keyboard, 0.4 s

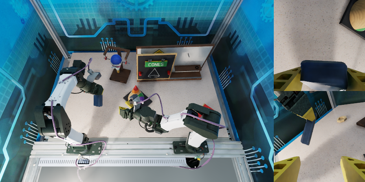R -81 800 361, -80 17 57, 59 39 71, 54. L -243 797 452, 38 92 13, 89 -32 -33, 51. Camera 961, -1 87 50, 100 1 0

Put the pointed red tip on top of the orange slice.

R> a26 f3 w17 L> d11 r28 w17 k1 q7 l11 x6
